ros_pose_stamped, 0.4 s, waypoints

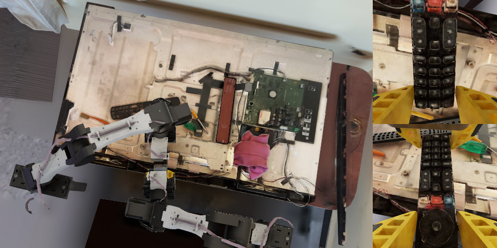R 118 -12 65, 76 16 -62, 23 -97 3, 47. L 234 14 77, -20 0 -98, -23 97 4, 48. Camera 57 -118 1471, 18 4 -98, 22 -98 0
right_pose: {position: {x: 0.1185, y: -0.0120, z: 0.0653}, orientation: {x: -0.894, y: -0.109, z: -0.433, w: 0.039}}
right_gripper: {position: 0.0468}
left_pose: {position: {x: 0.2339, y: 0.0136, z: 0.0766}, orientation: {x: 0.117, y: -0.988, z: -0.010, w: 0.101}}
left_gripper: {position: 0.0479}

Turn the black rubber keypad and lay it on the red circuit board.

right_pose: {position: {x: 0.1209, y: -0.0053, z: 0.0698}, orientation: {x: -0.886, y: -0.075, z: -0.457, w: 0.027}}
right_gripper: {position: 0.0359}
left_pose: {position: {x: 0.2374, y: 0.0098, z: 0.0808}, orientation: {x: 0.076, y: -0.992, z: 0.001, w: 0.104}}
left_gripper: {position: 0.0873}
